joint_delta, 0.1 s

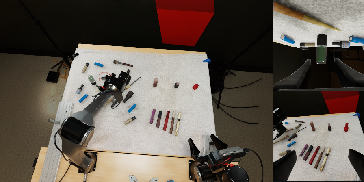R joints 16 -1 -30 60 -3 -7, 135 -233 231, 86 29 -42, 25 -96 -16, 100. L joints -22 109 -73 51 -57 80, 417 275 87, 36 75 -55, -92 37 -10, 45. Camera 80 47 904, 35 2 -94, 8 -100 1

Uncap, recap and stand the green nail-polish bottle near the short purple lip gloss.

L515506485502473539501
